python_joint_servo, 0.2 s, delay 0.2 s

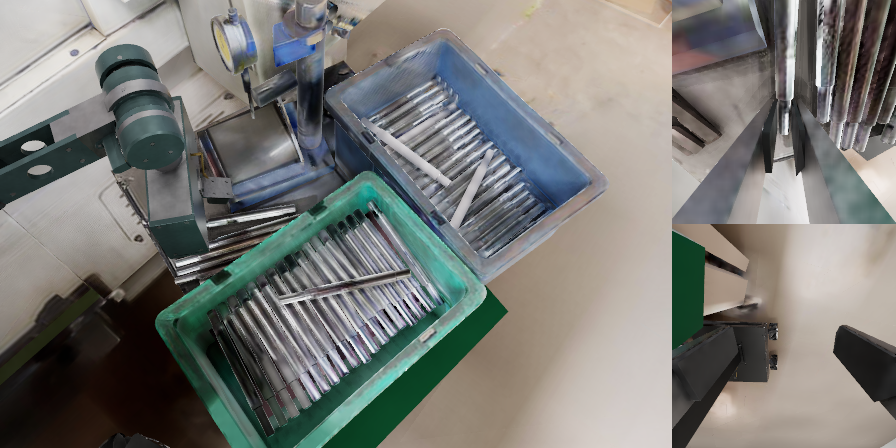R joints -70 73 100 -112 17 134 -5, 426 -415 173, -1 1 -100, 3 -100 -1, 80. L joints -111 -97 127 -80 -6 101 13, 491 213 13, 0 1 -100, -78 -63 0, 11. Camera 289 -81 668, 39 19 -90, 46 -89 1
right.servo_j([-1.222, 1.282, 1.742, -1.953, 0.298, 2.336, -0.088])
right.gripper.move(0.080)
left.servo_j([-1.934, -1.699, 2.220, -1.392, -0.113, 1.767, 0.220])
left.gripper.move(0.011)

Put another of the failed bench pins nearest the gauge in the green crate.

right.servo_j([-1.226, 1.278, 1.745, -1.955, 0.299, 2.335, -0.090])
left.servo_j([-1.957, -1.667, 2.252, -1.428, -0.165, 1.795, 0.188])
left.gripper.move(0.000)
